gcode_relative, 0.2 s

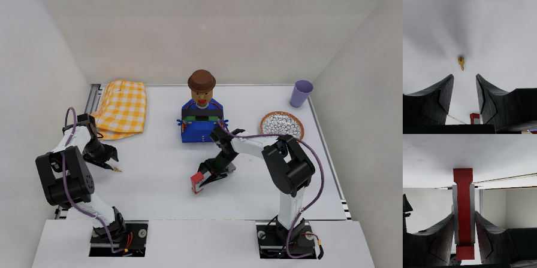R 182 8 69, -43 58 -70, -80 -60 0, 32. L 265 379 48, 2 6 -100, 94 -33 0, 39. Camera -139 -17 935, 53 2 -85, 1 -100 -2

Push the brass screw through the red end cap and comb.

T1 G91 G1 X0.0 Y0.0 Z0.0 A0.0 B0.0 C0.0 S20.9
T2 G91 G1 X-0.3 Y1.2 Z-4.5 A0.2 B-0.2 C-0.1 S39.4
